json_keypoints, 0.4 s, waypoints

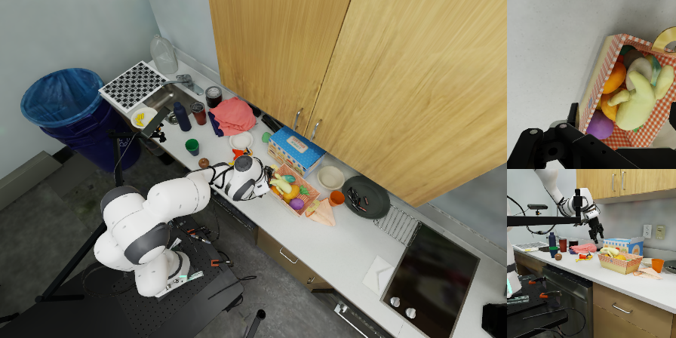R 582 -17 204, 34 -7 -94, 86 41 28, 87. Camera 222 -325 1277, 30 35 -89, 77 -64 1
{"arm": {"points": [540.8, -9.3, 316.5, 535.3, -39.6, 188.7, 628.1, 4.8, 219.2]}}

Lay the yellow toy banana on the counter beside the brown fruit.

{"arm": {"points": [598.6, -33.5, 322.5, 577.6, -47.8, 193.5, 678.4, -19.1, 218.9]}}
